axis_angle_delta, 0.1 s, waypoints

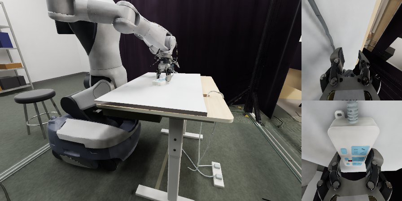R 407 72 17, -5 -18 -98, 96 -28 0, 77. L 468 286 64, 71 -6 -70, 71 11 70, 44. Camera 614 -804 222, -30 88 -36, 95 31 -2

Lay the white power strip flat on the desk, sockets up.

right position: -0.1 -0.1 -0.3; rotation: 0.74 -0.60 -0.30 0.8; gripper: 5.0
left position: 0.0 0.1 0.0; rotation: -0.27 0.44 0.85 0.8; gripper: 4.5
